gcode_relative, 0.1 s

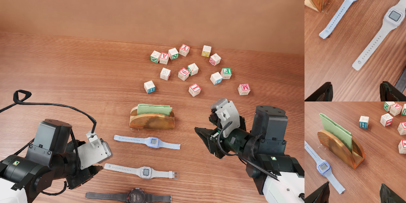R 347 -143 172, 58 60 -55, 69 -72 -5, 49. L 236 143 116, 38 -40 -84, -83 -55 -12, 43. Camera 40 -17 805, 50 3 -87, 10 -99 2

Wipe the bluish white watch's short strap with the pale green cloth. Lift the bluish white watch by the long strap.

T1 G91 G1 X5.4 Y7.5 Z-1.6 A-2.2 B1.0 C3.2 S48.0
T2 G91 G1 X0.0 Y-4.0 Z-2.7 A2.4 B1.7 C-2.4 S42.4
